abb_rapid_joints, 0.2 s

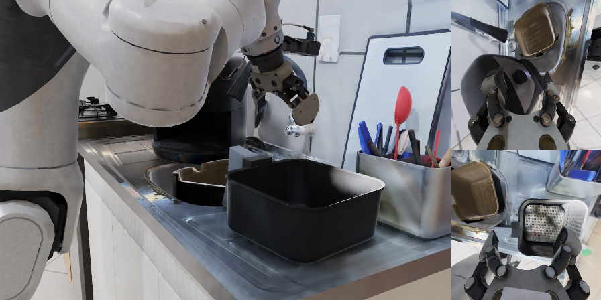R joints -61 -26 73 -131 -26 33 83, 391 -257 202, 46 15 -87, 23 -97 -5, 117. L joints 99 -15 -122 -131 19 -55 -51, 341 240 309, 38 -55 -75, -91 -6 -41, 72. Camera -90 -913 320, 46 86 -22, 88 -47 0
T_ROB_R: MoveAbsJ [-60.8,-25.7,72.7,-130.6,-26.5,33.0,82.6], vmax, fine, tool0;
T_ROB_R: g_MoveTo 116.6;
T_ROB_L: MoveAbsJ [99.3,-15.4,-122.3,-130.5,19.4,-55.3,-51.4], vmax, fine, tool0;
T_ROB_L: g_MoveTo 71.8;

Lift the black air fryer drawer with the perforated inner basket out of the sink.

T_ROB_R: MoveAbsJ [-56.1,-24.8,67.4,-130.1,-25.7,34.8,83.3], vmax, fine, tool0;
T_ROB_R: g_MoveTo 115.4;
T_ROB_L: MoveAbsJ [95.2,-6.6,-112.9,-130.5,27.1,-53.0,-41.7], vmax, fine, tool0;
T_ROB_L: g_MoveTo 66.2;
